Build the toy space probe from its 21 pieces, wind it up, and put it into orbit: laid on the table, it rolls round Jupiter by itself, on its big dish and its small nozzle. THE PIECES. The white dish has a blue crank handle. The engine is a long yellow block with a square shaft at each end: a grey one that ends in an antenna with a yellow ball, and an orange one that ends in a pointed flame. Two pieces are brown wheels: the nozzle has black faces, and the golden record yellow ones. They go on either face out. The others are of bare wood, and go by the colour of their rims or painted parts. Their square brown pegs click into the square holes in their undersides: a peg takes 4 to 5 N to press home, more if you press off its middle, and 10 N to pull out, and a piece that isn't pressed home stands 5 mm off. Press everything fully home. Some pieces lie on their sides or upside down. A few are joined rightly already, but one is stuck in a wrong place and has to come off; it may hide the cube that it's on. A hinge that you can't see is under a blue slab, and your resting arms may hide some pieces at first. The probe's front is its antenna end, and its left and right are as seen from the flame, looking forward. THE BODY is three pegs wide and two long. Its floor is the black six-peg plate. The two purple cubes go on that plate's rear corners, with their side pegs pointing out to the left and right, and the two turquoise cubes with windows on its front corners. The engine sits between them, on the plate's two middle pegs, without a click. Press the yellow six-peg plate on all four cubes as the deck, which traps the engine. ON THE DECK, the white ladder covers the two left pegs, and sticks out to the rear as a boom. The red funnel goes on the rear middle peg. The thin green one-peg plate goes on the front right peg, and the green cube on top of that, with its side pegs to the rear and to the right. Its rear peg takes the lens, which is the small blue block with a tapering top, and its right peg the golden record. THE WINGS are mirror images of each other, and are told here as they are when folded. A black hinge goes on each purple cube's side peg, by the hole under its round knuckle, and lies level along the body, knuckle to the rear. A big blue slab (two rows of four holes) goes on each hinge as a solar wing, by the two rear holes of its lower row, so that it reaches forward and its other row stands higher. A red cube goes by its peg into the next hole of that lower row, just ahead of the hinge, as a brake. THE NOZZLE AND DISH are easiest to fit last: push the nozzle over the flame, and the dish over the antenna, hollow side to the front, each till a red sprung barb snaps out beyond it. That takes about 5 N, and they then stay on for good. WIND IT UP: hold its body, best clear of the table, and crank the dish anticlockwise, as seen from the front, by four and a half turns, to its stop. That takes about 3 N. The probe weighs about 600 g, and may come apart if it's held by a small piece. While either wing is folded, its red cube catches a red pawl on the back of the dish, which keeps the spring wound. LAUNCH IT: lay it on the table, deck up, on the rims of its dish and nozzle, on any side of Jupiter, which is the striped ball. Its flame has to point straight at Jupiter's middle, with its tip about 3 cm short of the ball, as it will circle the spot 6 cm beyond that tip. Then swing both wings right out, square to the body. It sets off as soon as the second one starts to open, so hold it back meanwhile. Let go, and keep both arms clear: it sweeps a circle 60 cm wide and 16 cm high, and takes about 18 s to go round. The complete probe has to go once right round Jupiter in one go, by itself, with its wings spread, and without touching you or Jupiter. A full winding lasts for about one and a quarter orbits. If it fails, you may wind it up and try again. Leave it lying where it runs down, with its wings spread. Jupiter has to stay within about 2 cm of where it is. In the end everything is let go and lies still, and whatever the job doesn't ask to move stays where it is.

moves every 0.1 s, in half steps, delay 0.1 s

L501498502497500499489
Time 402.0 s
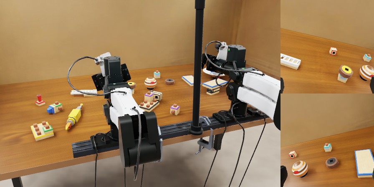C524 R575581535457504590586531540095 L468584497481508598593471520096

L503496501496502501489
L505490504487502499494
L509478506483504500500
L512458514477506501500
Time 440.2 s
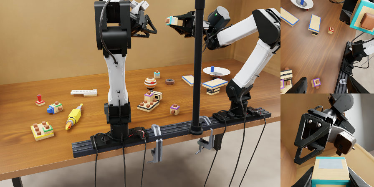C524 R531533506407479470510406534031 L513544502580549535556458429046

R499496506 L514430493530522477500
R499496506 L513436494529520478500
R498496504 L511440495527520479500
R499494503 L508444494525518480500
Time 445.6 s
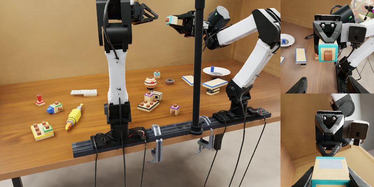C524 R531532506407478470511406533031 L515530503594522527532472410046

L502498499
L504498499
L511502502
L517504503
L524512500491498501500
L533522499486498500500
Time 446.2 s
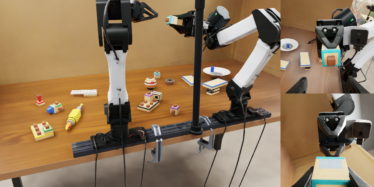C524 R531532506407478470511406533031 L515528505594520529533479408046

L537528501481498501500
L537532504478496500500
L525530505479496502500
L522530504479494502500
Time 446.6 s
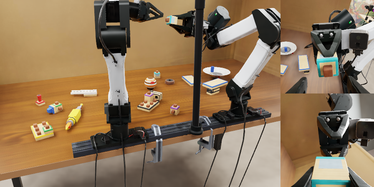C524 R531532506407478470511406533031 L521528505594519528531479407046

L521526505487494502500
L522526504487496502500
L518526502486496500500
L518526505487496502500
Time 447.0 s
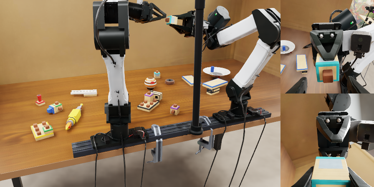C524 R531532506407478470511406533031 L523529506594519528532477408046

L519526504488496503500
L517524503489496502500
L512524504492496503500
L511522502491496501500
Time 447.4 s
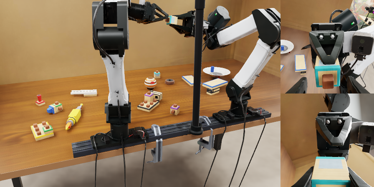C524 R531532506407478470511406533031 L525530507594520528532475409046

L510520500492496503500
L509520499492496503500
L506520498492496503500
L506520498494496502500
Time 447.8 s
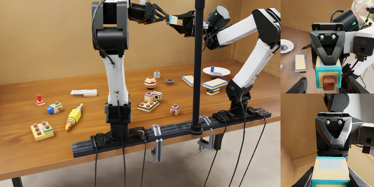C524 R531532506407478470511406533031 L526530507594520528533474409046

L506520501494498502500
L506520501494498502500
L506520501493498504500
L506520501492498503500
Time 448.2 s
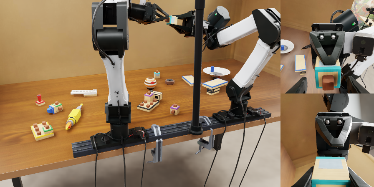C524 R531532506407478470511406533031 L526530507594519528533474409046

L506520501495498503500
L506518501
L506518501
L506518501
L507518503
L507518503
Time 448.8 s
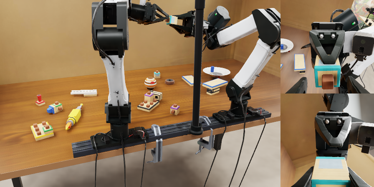C524 R531532506407478470511406533031 L526530507594520528533473409046

L504516502
L504516502
L504516502
L504516502
L504514502
L504514502
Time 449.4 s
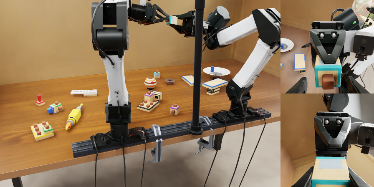C524 R531532506407478470511406533031 L526531507594520528533473410046

L503512501
L503510501
L503510501
L503508501
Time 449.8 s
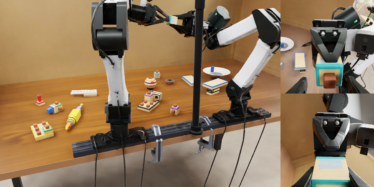C524 R531532506407478470511406533031 L526531507594521528534473410046

L503508501
L503508501
L503508501
L503508501
L502506499
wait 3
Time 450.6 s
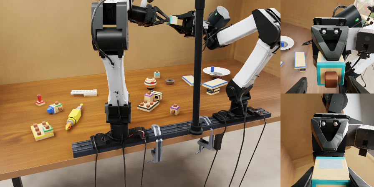C524 R531532506407478470511406533031 L526532507593522529534472410045

hold
L502500499499500498460
L500500500499500498460
L500500500497500499477
L499502503498498501488
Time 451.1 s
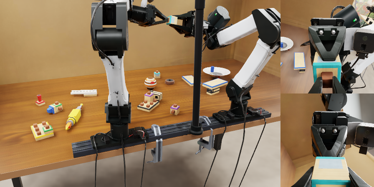C524 R531532507407478471511407534031 L527532507594521528533473410013

L499502503498498501488
L498502504498498501488
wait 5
R499500498500500500521
R499500498500500500521
R500500500501500502518
hold
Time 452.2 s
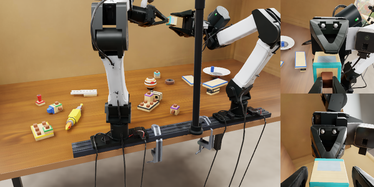C524 R531532507407478471511406533051 L526533507593522529535473410012

L502496499
L502496499
R502500499 L502496499
R505500497 L501496497
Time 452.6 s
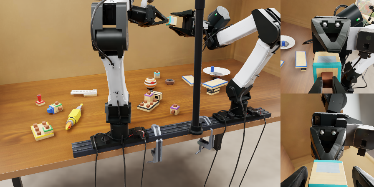C524 R531532506407478471512406532051 L526533507593522529535473410012

R513498491 L502496499
R523496484 L502496499
R530494480 L502496499
R531492479 L502496499
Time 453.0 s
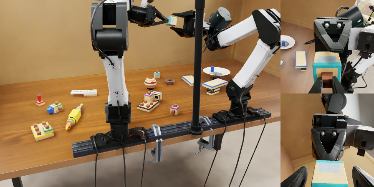C524 R532532506407477471513406533051 L526533507593522529535473410012

R527496479 L502496499
R520498484497498495500 L501496497
R517500486497498495500 L502496499
R517498486 L502496499
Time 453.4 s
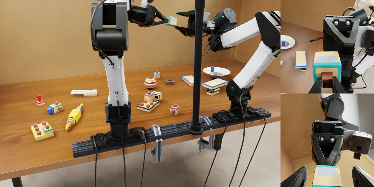C524 R536531503407477471513406533051 L526533507593522529535473410012

R518500488 L502496499
R517500489 L501496497
R513502491 L502496499
R510500490 L502496499
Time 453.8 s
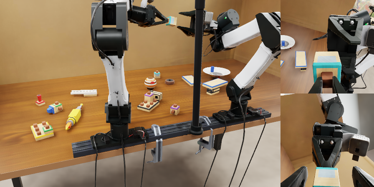C524 R538531501407477471513406532051 L526533507593522529535473410012

R509500492 L501496497
R507498493 L501496497
R505500497 L501496497
R505500497 L501496497
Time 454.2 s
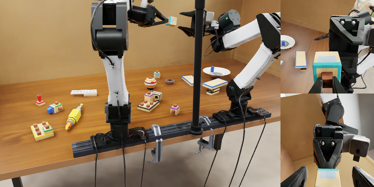C524 R539531501407478470512407534051 L526533507593522529535472410012

R505500497 L501496497
R505498497 L502496499
R505498497 L502496499
R505498497
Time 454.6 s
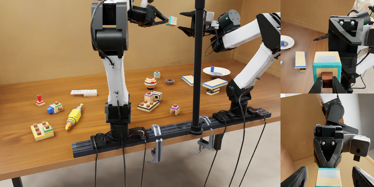C524 R539531501407478471512407534051 L527533507593522529534472410012

R505498497
R505498497
R505498497
R503498498
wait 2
L499502503
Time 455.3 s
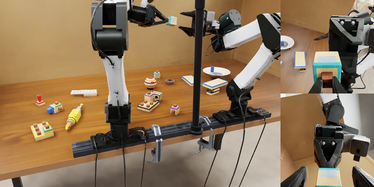C524 R540531500407478471511406534051 L527533507593522529534472410012

L500508507502498503490
L498522518505496511490
L497534528508494519490
L495554542513492530490
L490568550519492538490
L487580552521494546490
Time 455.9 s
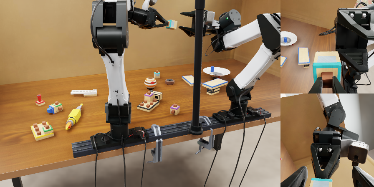C524 R540531500407478471511406534051 L527537510591528529537476410012

L484584552525498551490
L481584547527502554490
L479584543525504555490
L475584538525508555490
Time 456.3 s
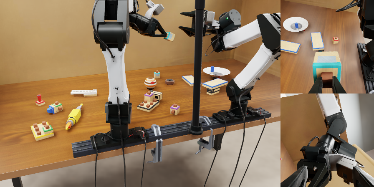C524 R540531500407478471511406534051 L526550517583546531540490409012

L474582532524512556490
L472580526521514556490
L470576523518518555490
L467574520517520554490
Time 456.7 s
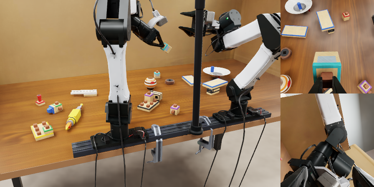C524 R540531500407478471511406534051 L524562521572563530534506406012

L468574517516522552490
L466570511513526551490
L467568508512528553490
L464564508510530551490
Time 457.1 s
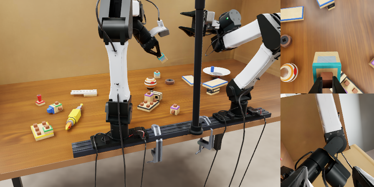C524 R540531500407478471511406533051 L521573523558577526521516404012

L463562503508532550490
L461558503507534549490
L461554500505536547490
L460552498504536545490
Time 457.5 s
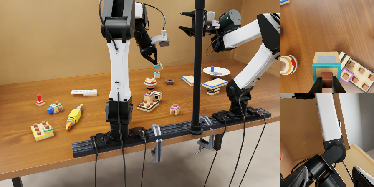C524 R540531500407478471511406533051 L517581523544588519501520402012

L460550498502538545490
L459548496499538544490
L458546495498540543490
L458540495498540540490
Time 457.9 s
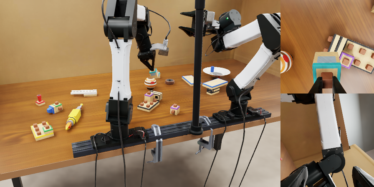C524 R540531500407478471511406533051 L514589522529595511480518404012

L459536494497538538490
L466526496497532531490
L469524494497528528490
L472520495497526524490
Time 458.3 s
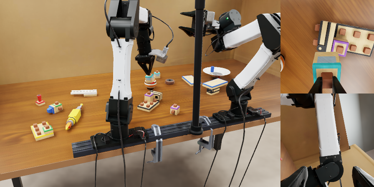C524 R540531500407478471511406533051 L510593521516599506462512408012

L471520493495524525490
L475518495495520521490
L475518495495520521490
L474516494495520521490
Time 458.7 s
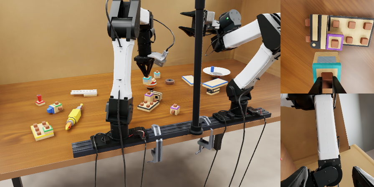C524 R540531500407478471511406533051 L508595521508600503452507412012

L477514494495518518490
L479512495496514515490
L483508497496510512490
L487508495495508511490
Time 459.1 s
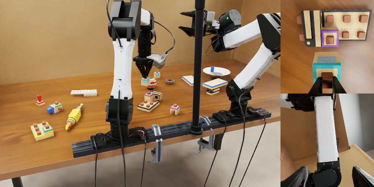C524 R540531500407478471511406533051 L506597521503600502446503416012

L488506496497506509490
L487506495497504509490
L487506495498504508490
L488506496497504507490
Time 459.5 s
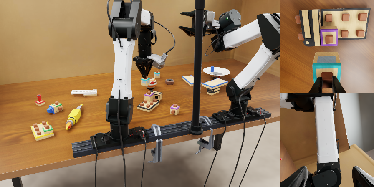C524 R540531500407478471511406533051 L506597521502600501445502416012

L489506495497504507490
L489506495497504507490
L489506495497502507490
L489506495497502507490
L489506495497502507490
L489506495497502507490
L489506495497502507490
L489506495497502507490
L492506496496502505490
L495506496
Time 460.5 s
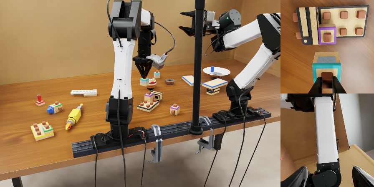C524 R540531500407478471511406533051 L505597521500600501445501417012

L498504497
hold
hold
R499500503497502499500 L502496499501502502490
R500498507496502501500 L503492498503502501490
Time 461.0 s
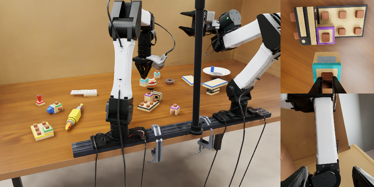C524 R540531500407478471511406533051 L505597520499600500444500417012

R500492517489508502500 L517484493506500498490
R499490530482510502500 L529476490508498497490
R502484545475518505500 L541478479508494497490
R502478557466522506500 L547478470507490496490
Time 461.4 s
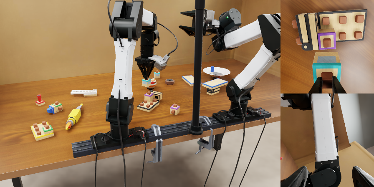C524 R540530502406478474512408538051 L509597519499600500442500418012

R506478566461528507500 L543492464505488497490
R508476569461530510500 L538510457502486496490
R512480571462532511500 L525528459497488499490
R513484576462532511500 L515536465496488501490
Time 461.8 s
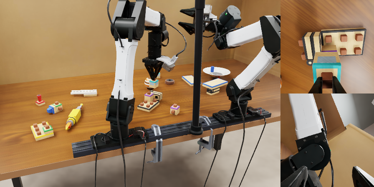C524 R541529512404474492518418554051 L517598514499600501443501418012

R516490576461534510500 L504528478497490499490
R518492573464534508500 L499522484499492498490
R516492552476526507500 L496512491501494497490
R518492544481524508500 L498508489
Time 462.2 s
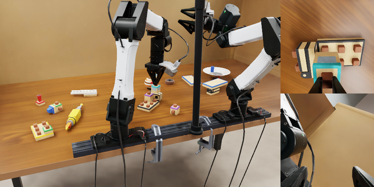C524 R542529522404473511527430567051 L518602512499600500445499416012

R516500542480522506500 L497504492
R515502540479520505500 L497504492
R511502534483516504500 L497504492
R511500527488514503500 L496504491
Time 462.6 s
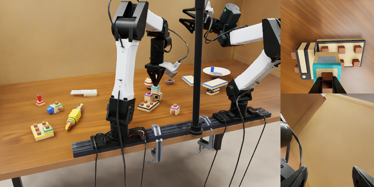C524 R545529528407473524536438570051 L518603512499600500445499416012

R510502525488514503500 L496502491
R511502524488514503500 L496502491
R511502524489512502500 L497502492
R510502522489512502500 L497500492
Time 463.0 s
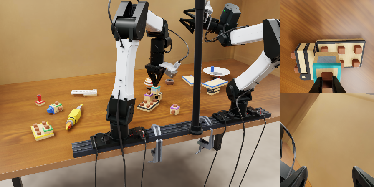C524 R546530531409474531540443571051 L518603512499600500445499416012

R508502519491510501500 L497500492
R506500513494508502500 L497500492
R504498509497506502500 L497500492
R503500508 L497500492
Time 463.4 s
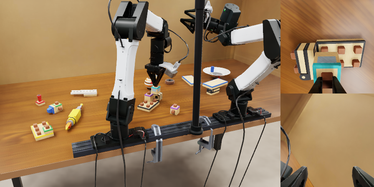C524 R547530533410475535543445572051 L518603512499600500445499416012

R502500506 L498498494
R502502506 L499496496
R502502506 L501496497
R502502506
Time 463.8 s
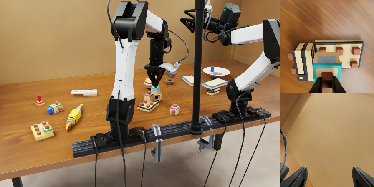C524 R547530533410475536544445571051 L518603511499600500447499415012

R501502504
R501502504
R501502504
R501502504
R501502504
R501502504
hold
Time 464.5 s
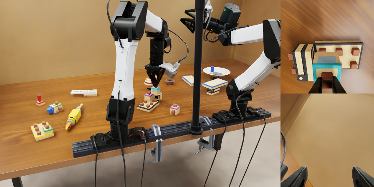C524 R547530534410475537544446571051 L518603510500600500447500415012

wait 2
L498502501
L498504501503500501490
L498508501506500498490
L497512499508500497490
